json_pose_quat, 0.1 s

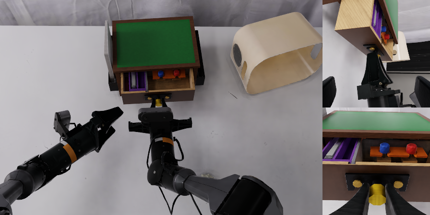R 434 23 112, 97 8 -24, 8 -100 0, 18. L 358 137 159, 69 -67 -29, 10 -31 95, 89. Camera -9 8 972, 45 1 -89, 2 -100 0
{"right": {"position": [0.434, 0.023, 0.112], "rotation": [0.027, -0.787, -0.032, -0.616], "gripper": 0.018}, "left": {"position": [0.358, 0.137, 0.159], "rotation": [0.530, 0.760, 0.256, 0.275], "gripper": 0.089}}

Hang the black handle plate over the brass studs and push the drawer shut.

{"right": {"position": [0.452, 0.023, 0.112], "rotation": [0.027, -0.792, -0.036, -0.609], "gripper": 0.000}, "left": {"gripper": 0.091}}
